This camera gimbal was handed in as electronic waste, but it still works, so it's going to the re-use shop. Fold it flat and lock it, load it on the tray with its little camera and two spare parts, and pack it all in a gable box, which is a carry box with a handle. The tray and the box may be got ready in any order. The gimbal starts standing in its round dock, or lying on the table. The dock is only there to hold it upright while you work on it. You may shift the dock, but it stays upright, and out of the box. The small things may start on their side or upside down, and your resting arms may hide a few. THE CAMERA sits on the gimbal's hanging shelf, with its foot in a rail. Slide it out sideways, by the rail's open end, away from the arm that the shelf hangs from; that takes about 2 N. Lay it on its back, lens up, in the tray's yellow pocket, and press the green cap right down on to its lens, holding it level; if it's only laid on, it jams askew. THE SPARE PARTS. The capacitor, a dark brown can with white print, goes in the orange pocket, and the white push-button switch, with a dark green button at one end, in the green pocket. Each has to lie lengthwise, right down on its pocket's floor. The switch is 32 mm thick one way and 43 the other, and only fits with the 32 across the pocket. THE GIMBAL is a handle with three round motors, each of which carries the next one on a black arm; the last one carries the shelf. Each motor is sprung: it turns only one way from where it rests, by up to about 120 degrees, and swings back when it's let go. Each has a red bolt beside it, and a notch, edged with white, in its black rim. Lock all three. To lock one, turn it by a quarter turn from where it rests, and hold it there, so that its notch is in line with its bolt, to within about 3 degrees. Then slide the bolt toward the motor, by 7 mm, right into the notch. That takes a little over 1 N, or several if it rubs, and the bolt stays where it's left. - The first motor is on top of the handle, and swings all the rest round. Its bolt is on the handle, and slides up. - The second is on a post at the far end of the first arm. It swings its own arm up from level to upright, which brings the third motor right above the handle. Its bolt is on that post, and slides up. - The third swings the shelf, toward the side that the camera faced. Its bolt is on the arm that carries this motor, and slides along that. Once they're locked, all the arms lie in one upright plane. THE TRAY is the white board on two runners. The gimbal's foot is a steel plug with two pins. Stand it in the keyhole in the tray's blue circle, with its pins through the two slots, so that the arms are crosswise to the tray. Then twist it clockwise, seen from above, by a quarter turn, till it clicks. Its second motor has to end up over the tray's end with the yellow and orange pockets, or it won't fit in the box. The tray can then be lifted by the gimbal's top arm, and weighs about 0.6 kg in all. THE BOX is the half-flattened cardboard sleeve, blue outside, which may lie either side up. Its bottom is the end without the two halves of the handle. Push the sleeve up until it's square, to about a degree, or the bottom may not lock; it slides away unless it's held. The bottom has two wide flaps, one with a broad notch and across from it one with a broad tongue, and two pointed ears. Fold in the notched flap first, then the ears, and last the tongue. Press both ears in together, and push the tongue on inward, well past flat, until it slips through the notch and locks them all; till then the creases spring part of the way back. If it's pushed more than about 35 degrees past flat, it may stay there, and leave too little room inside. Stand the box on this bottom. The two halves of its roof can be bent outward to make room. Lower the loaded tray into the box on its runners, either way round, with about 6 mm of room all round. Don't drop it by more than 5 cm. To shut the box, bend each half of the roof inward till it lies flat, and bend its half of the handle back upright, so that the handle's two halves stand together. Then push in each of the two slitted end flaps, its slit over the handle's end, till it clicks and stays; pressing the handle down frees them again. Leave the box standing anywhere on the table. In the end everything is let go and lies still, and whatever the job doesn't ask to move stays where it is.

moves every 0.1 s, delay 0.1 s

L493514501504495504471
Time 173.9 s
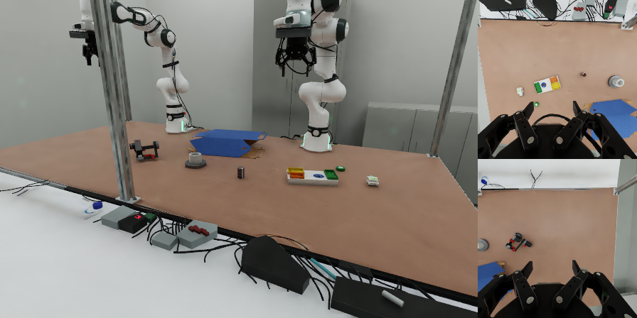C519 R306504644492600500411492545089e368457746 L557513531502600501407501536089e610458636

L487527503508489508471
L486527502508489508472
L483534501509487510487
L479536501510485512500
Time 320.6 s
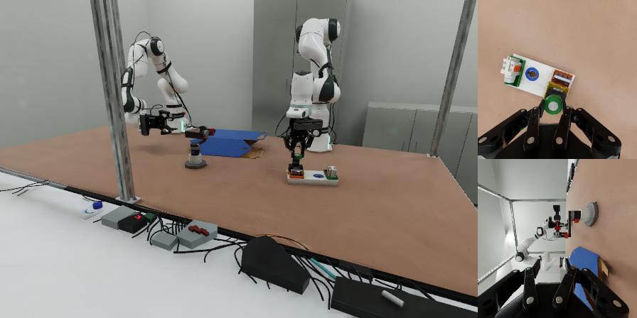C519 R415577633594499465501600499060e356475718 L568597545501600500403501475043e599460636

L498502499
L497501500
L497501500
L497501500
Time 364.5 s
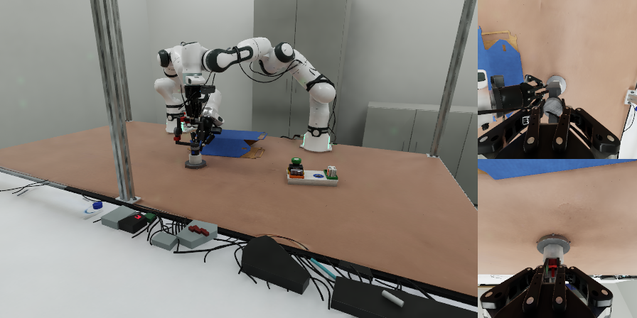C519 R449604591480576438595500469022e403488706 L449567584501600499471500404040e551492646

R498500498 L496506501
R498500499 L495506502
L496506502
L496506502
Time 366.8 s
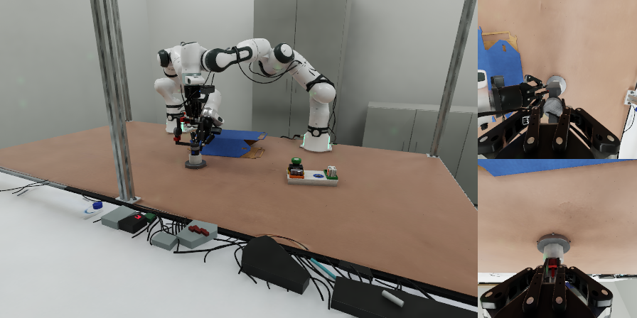C519 R449603590480575437595500470022e402488706 L448567584502600499471500404040e551493646

R498480500 L497506503
R498481501 L496505503
R498482501 L496506503
R498482501 L496505503
R498482501 L496505504
R498482501 L496505504
R498482501 L497505504
R499486501 L498504502
R499490501 L498502501
R499493500 L499501500
R500497500 L500499499
R500497500500500500528 L500499499500500500522
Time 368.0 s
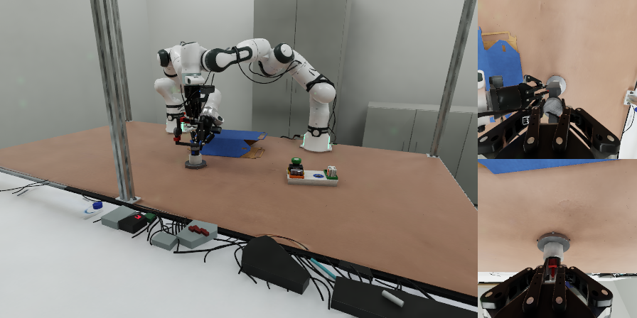C519 R450602590480574436595500470022e402487706 L448567583502600499471499404040e550493646

R500497500500500500528 L500499499500500500522
R500497500500500500528 L500499499500500500522
R500497500500500500518 L499499499500500501516
R501497500500500500505 L497495499
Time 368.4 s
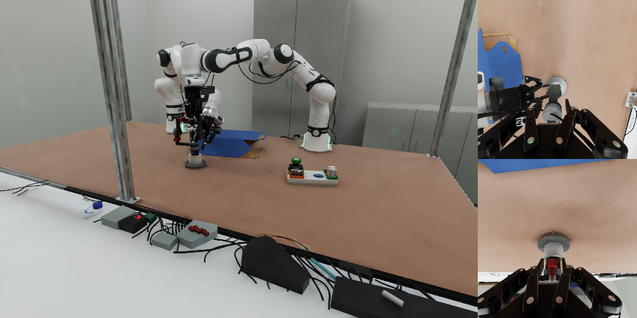C519 R449602590480574436595500470047e402487706 L449569583504600499472500404060e550494646

R501497501 L496492500
R501497501 L496491500
R501498501 L496491501
R501498501 L496492501
R501498501 L496492501
R501498501 L496492502
R501498501 L496492502
R501498502 L496492502
R501498502 L496492502
R504485513 L496483502500502503500
R508472524 L496474501501504503500
R511460535 L497467501501505503500
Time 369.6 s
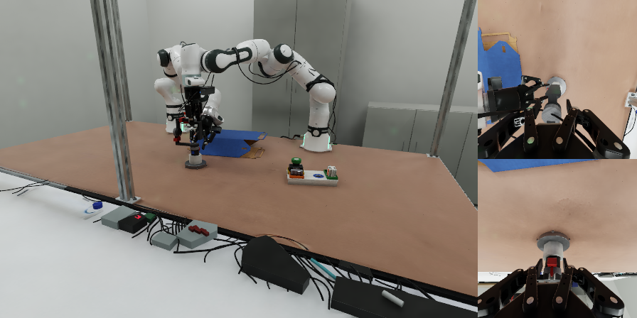C519 R450601590480574436595499470050e402486707 L449568583503600499472499404062e550494646

R510452546 L500464501502506503500
R505451551 L502473501502523501500
R501453553502502502500 L504483500502539500500
R497464546502502502500 L504492499502539499500
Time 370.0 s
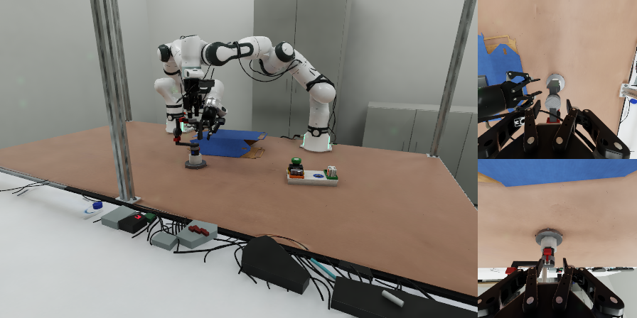C519 R456589597483574434596497472050e401479713 L447560584500600498461498408062e552492645

R496468545502503502500 L504497498501544499500
R497469544502503503500 L505498498501549498500
R497474539503503503500 L505496497500543498500
R496481531498519488500 L505494497499549499500
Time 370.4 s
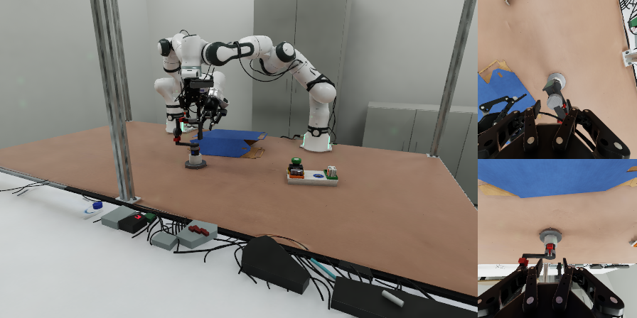C519 R458579605483573434596497472050e400471721 L447560584499600501425500434062e552492644

R493489524493535473500 L505493496499555499500
R491496518489548461500 L505492497499563499500
R491500515488554456500 L505492496498566500500
R491500513488557454500 L504492496498567500500e509492486
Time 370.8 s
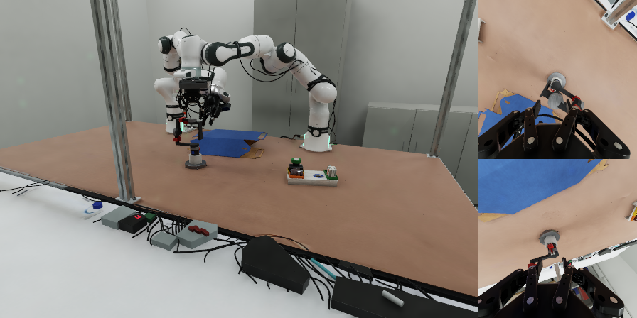C519 R458575609483573434578469445050e400468725 L447560584500600501401500484062e553491642

R493498512487557453500 L504493496498568500500e509492486
R494497512487558453500 L502493496499568501500
R494496512486558452500 L502493495499568501500
R494496512486558452500 L501493494498568501500
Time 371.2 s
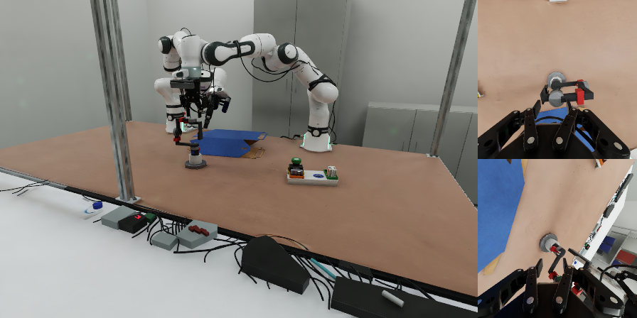C519 R458576609482574435514436424050e400468726 L448560585501600502414499551062e554490639

R494495511486558452500 L501493494498568501500
R495496512486557451500 L500492495498568501500
R495496512486557451500 L500492494498568502500
R495497512486557451500 L500492494498568502500
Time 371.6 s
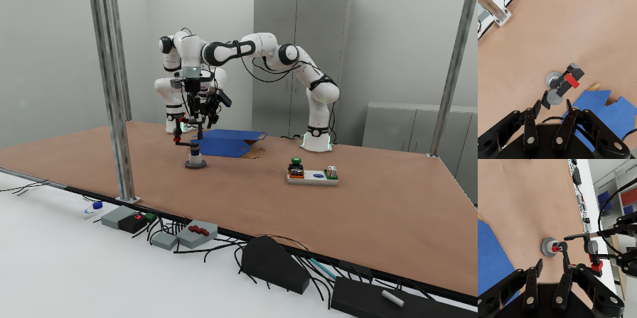C519 R458576609481573435441438448050e401468726 L448560585501600502466498594062e555490637

R495497513487557451500 L500492493497568502500
R495497513487557451500 L500491493497569502500
R495497513486556451500 L500491494497569502500
R498494527493546462460 L501492495498548501500
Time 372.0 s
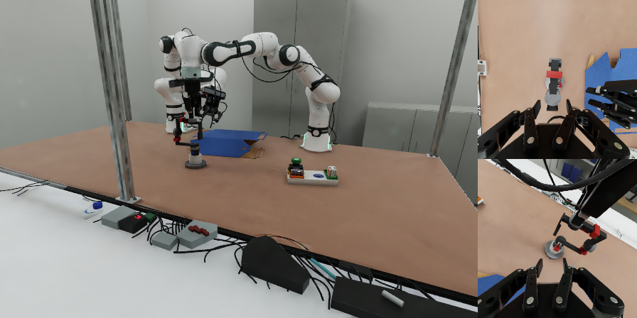C519 R458576609480573435403476502050e401468727 L448560585501600502535498594062e556490635

R501491542500536471460 L501492495498528501500e507495491
R501490541503523482460 L501492494497513501500
R501487547505519486469 L501491494497507501500
R500487553507520487484 L501491493497505501500
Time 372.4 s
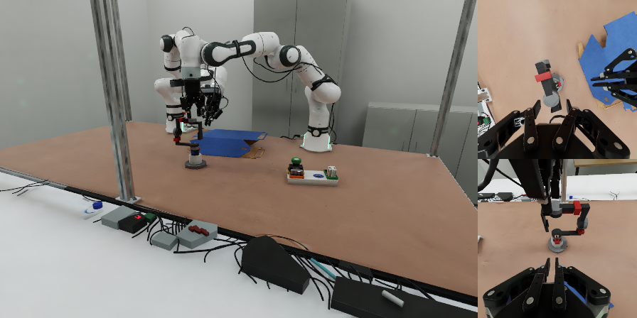C519 R460575615482578440407506536012e401466730 L448561585501600502560498580062e556490633

R497491546506516491493 L501491493497504501500
R498490550506517491500 L501491494497504501500
R499490554507519489500 L501492493497504501500
R497493546507516491500 L501492493497504501500
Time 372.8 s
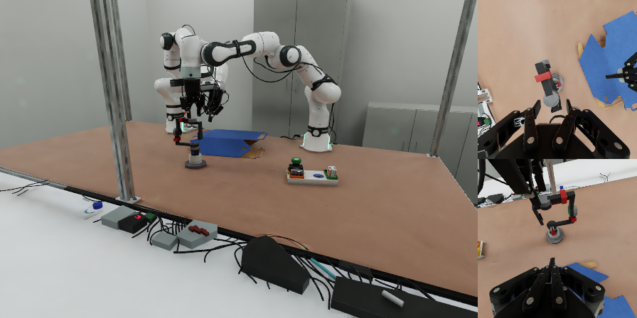C519 R462573625483583447414514550000e400463736 L448560585501600502561498579062e557490633

R498491549507517490500 L501492493497504501500
R498490553508519489500 L501492493497503501500
R497492545506515491500 L501492493497503501500
R498491549507516491500 L502492495498503501500
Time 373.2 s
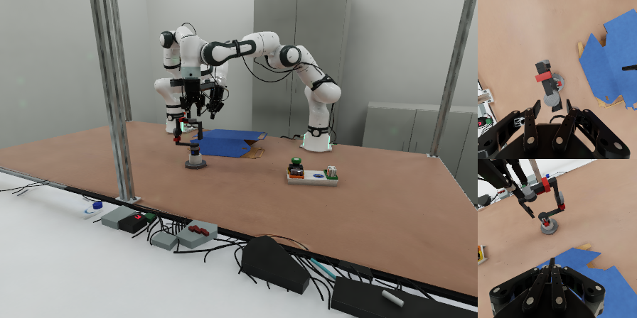C519 R464571636486588456425519563000e398460741 L448560584501600501562499578062e557490633

R499491554507518489500 L502494495
R497493546507516492500 L502495496
R498493550507517491500 L502496496
R498493554508519489500 L502496496
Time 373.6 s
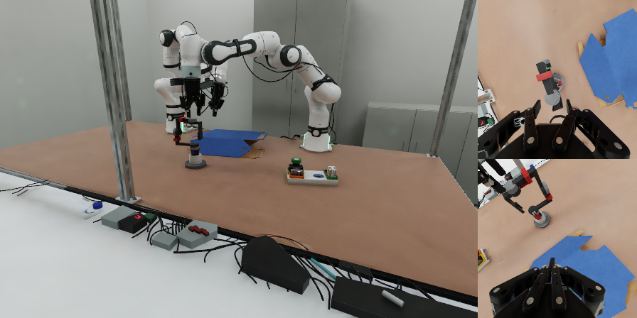C519 R466569646490592463436523574000e396458747 L448559584500600501563499578062e557489633

R497495546506515491500 L502496496
R498496550507516491500 L502496496
R499497554507518489500 L502496498
R499498546506515491500 L502497499
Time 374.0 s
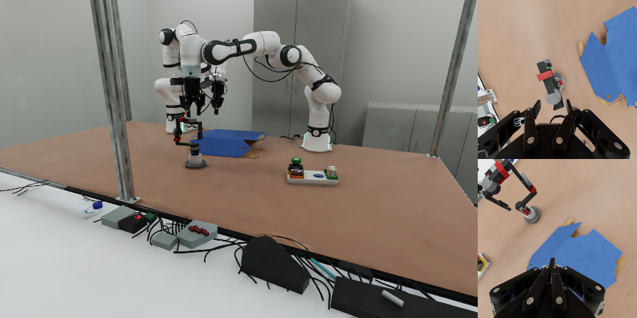C519 R468568656494595470450523584000e394456753 L448559583500600500563500577062e557489633

R499498548506516490500 L502499500
R501500551507518488500
R500500543506515490500 L501502500
R500502546506516489500 L501502500
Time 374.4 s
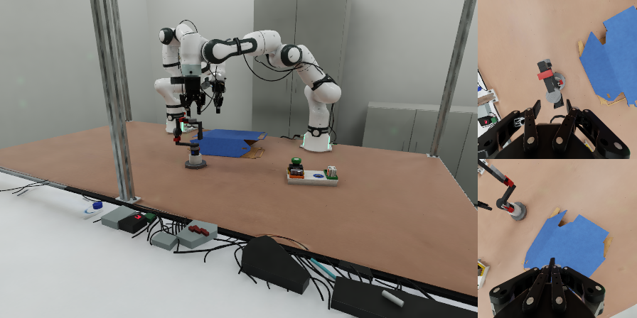C519 R470568667500597477465521591000e392455759 L448558583500600500564500577062e558488632

R502503550506518487500 L501502500
R500502542505515489500
R500503546505516489500
R501503549506518488500
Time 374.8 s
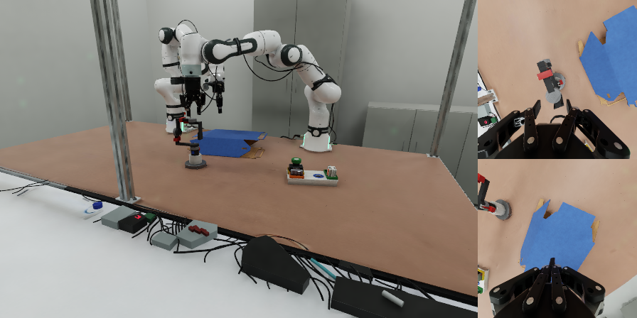C519 R472570678508598483480518596000e390454764 L448558583500600500564500577062e558488632

R500502541505515490500
R500503545506516489500
R501504548506519487500
R499503540505516490500
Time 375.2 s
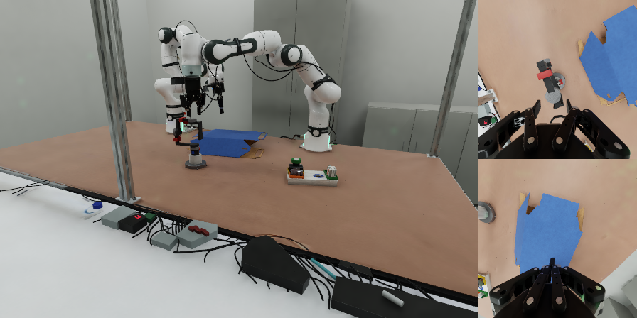C519 R475572688516598487496513599000e387453770 L449558583500600500564500577062e558488633

R498503541505515490500
R498502539505515490500
R498501538505515490500
R496500531503512493500
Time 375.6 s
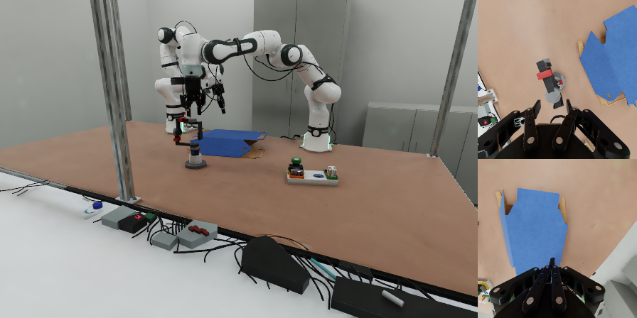C519 R477574698525596490511507599000e385453774 L449558583500600500564500577062e558488633

R495500528503510494500
R496499525502508495500
R496499523502508495500
R496499521502507496500
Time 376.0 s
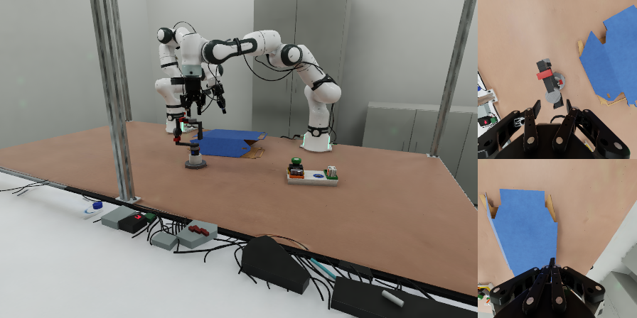C519 R478574703529595491518504598000e382453777 L449558583500600500564500577062e558488633

R496499520502506496500
R496499519502506496500
R496498519502506496500
R495498519501506497500
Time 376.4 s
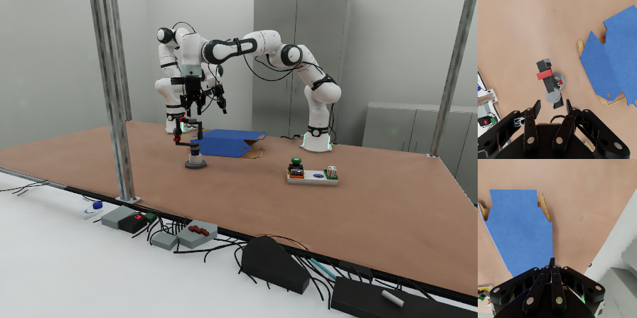C519 R478575707531595491522502598000e382454778 L449558583500600500564500577062e558488633

R495498516501505497500
R494497514501504498500
R493497511501504498500
R493496509501504498500
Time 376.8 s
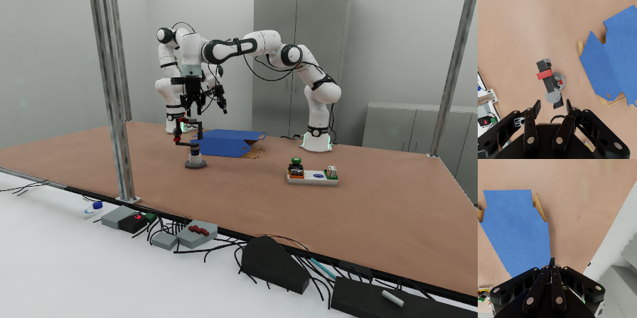C519 R479576709532594491523501597000e381454779 L449558583500600500564500577062e558488633

R493496509501503498500
R494497509501503498500
R493497509500503499500
R493497509500503499500
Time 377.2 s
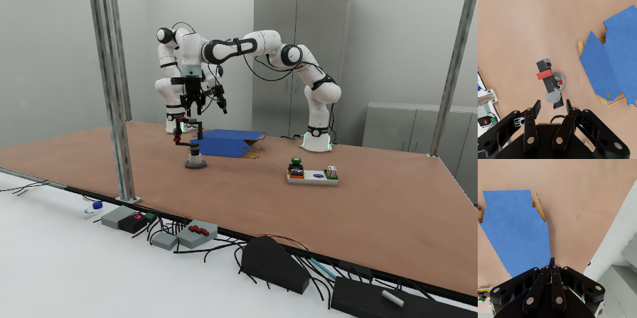C519 R479576709532594491524501597000e381454779 L449558583500600500564500577062e558488633

R493497509500503499500
R493497509500503499500
R493497508500503499500
R494496507
R495497506
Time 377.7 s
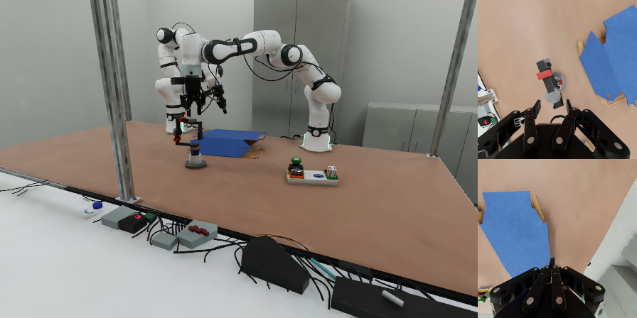C519 R478575710532594491525501597000e380454780 L449558583500600500564500577062e558488633

R496497506
R496498506
R496498506
R496498506
R496498505
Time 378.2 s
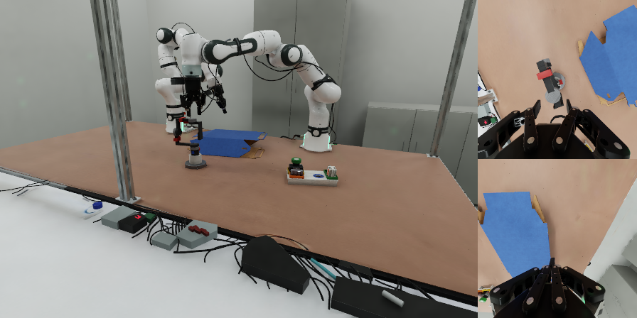C519 R478575710532594491525501597000e380454781 L449558583500600500564500577062e558488633

R497498505
R498498504
R499499503
R499499503
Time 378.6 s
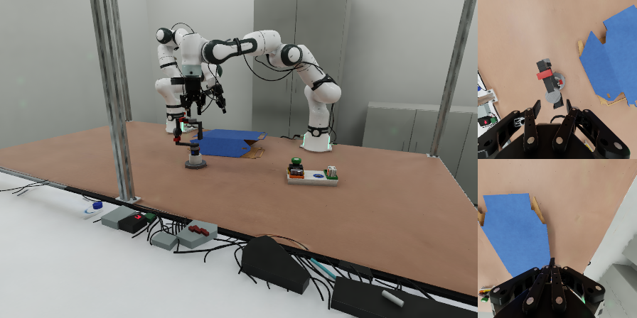C519 R477575711532594490526501597000e379454782 L449558583500600500564500577062e558488633

R499500503
R500500503
R500499503
R500499502
R500499502 L496506501500501499500
R500499502 L492511502499502498500
R500499502 L491511502499502498500
R500499502 L491515502499502498500
R500499502 L490516501
R500500502 L491515500
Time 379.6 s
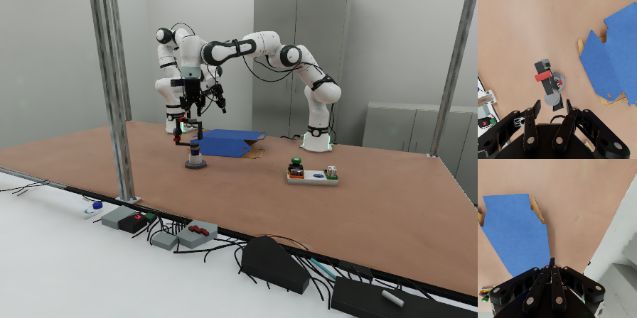C519 R477575711533594490526501596000e379454782 L448561584501600499565500576062e557489633

R499500502 L491511499
L491511498
L491511498
L492512498
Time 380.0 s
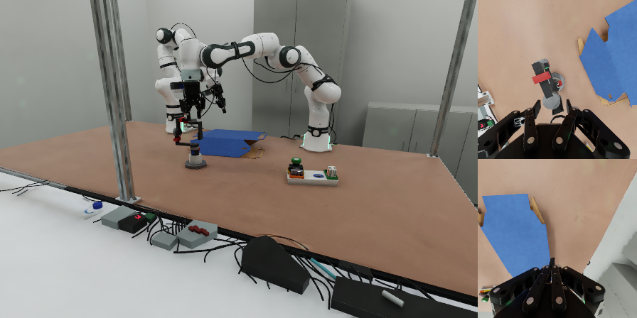C519 R477575711533594490526501596000e378454782 L448564584502600500565499576062e556490633

L492513499
L493511499
L494509499
L495507499
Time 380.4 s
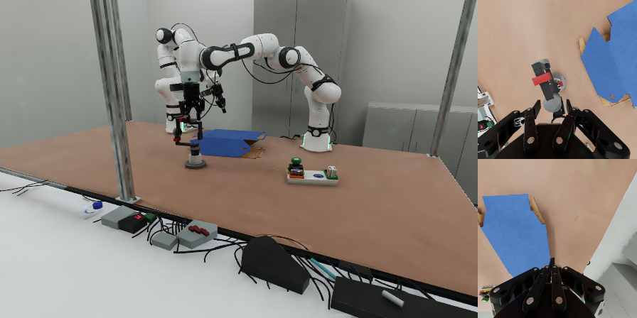C519 R477575711533594490526501596000e378454782 L447566584502600499565499576062e556491632

L495505500
L495504500
L495503500
L495503499
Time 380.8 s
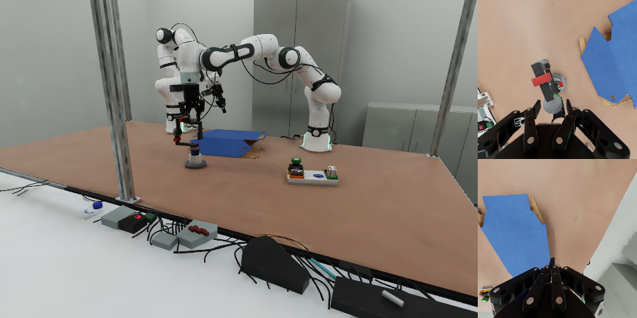C519 R477575711533594490526501596000e378454782 L447566584502600499565499576062e556492632

L496503499
L496503499
L496503499
L496503499
L496503499
L496503499
L496502499
L496500499
L497499499
